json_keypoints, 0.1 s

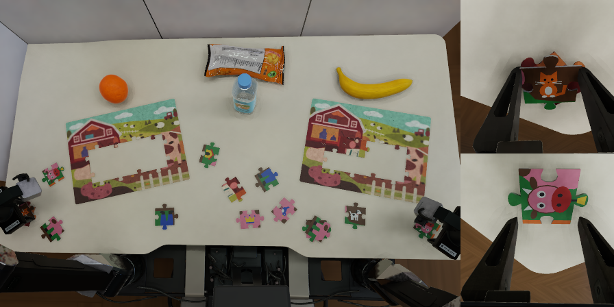R 116 -456 23, 0 0 -100, 81 -59 0, 54. L 157 577 13, 0 0 -100, -81 -59 0, 49. Camera 147 -2 849, 19 5 -98, 1 -100 -5
{"right": {"points": [116.4, -456.5, 143.4, 86.7, -434.6, 23.4, 146.2, -478.3, 23.4]}, "left": {"points": [156.7, 577.0, 133.2, 128.7, 556.6, 13.2, 185.0, 597.3, 13.2]}}

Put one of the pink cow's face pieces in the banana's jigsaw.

{"right": {"points": [117.1, -456.1, 140.1, 87.4, -434.1, 20.3, 146.2, -477.3, 20.0]}, "left": {"points": [156.7, 577.0, 133.2, 131.2, 558.5, 13.2, 182.5, 595.4, 13.2]}}
